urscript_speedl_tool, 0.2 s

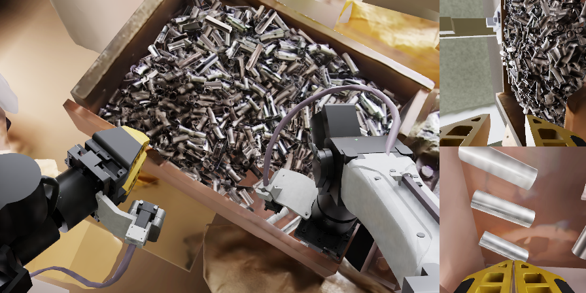R 152 700 143, 2 99 -10, 52 7 85, 0. L -102 553 220, 63 34 70, -23 94 -25, 27. Camera 702, 0 93 37, 100 0 0

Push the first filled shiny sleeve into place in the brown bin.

speedl(in_tool([0.000, 0.004, 0.019, 0.00, 0.00, 0.00]), a=5) # right
rq_move(255) # right
speedl(in_tool([0.000, 0.000, 0.000, 0.00, 0.00, 0.00]), a=5) # left
rq_move(183) # left
